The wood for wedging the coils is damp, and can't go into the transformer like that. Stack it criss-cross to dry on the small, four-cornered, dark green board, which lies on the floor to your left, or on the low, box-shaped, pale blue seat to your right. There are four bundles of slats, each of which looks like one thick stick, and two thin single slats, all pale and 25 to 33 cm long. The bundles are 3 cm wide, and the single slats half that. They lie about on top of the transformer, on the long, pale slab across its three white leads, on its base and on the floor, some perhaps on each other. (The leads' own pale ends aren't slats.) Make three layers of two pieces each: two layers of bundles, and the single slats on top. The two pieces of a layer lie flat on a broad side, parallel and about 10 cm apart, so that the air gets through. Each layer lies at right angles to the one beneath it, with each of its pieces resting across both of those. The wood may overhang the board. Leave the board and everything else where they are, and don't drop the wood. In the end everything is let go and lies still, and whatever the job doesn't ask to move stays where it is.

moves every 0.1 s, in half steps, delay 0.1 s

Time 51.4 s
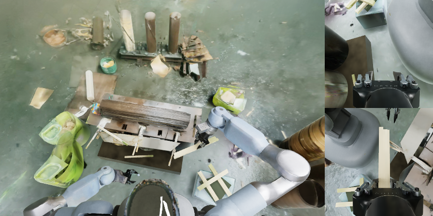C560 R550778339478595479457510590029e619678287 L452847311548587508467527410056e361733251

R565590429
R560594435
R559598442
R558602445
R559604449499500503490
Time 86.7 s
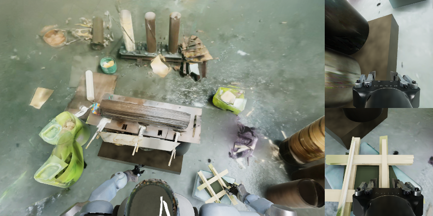C560 R615874303475586544586500550040e625720245 L462879335545579541492550414041e387763246

R494422500500502500505
R493408503501500502513
R488402503501500502511
R492410501501500502519
R488418503501500502514
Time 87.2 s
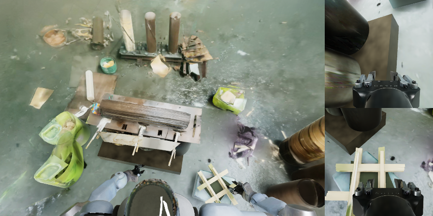C560 R615851303475586544587499550057e629700244 L462879335545579541492550414041e387763246

R490432502501500502517
R493440503501500502511
R494458500501500502510
R496470500500500500506
R496486500
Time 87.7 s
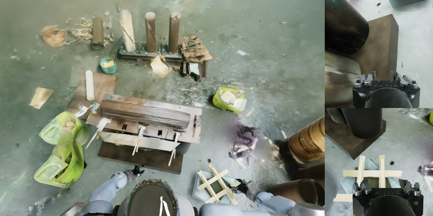C560 R614838303475586544586500550076e630686245 L462879335545579541492550414041e387763246

R498496501
hold
hold
hold
hold
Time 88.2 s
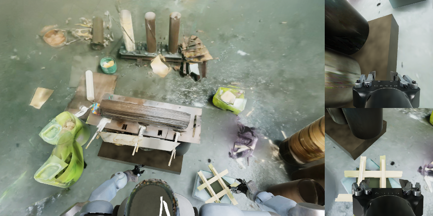C560 R614838303475586544587500550077e630685245 L462879335545579541492550414041e387763246

hold
hold
hold
hold
hold
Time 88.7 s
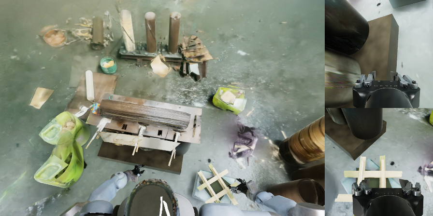C560 R614838303475586544587500550077e630685245 L462879335545579541492550414041e387763246

hold
hold
hold
hold
hold
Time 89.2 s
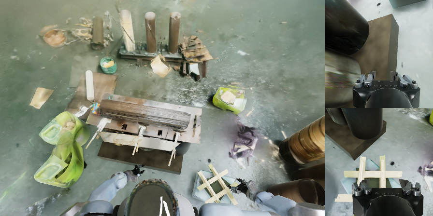C560 R614838303475586544587500550077e630685245 L462879335545579541492550414041e387763246

done
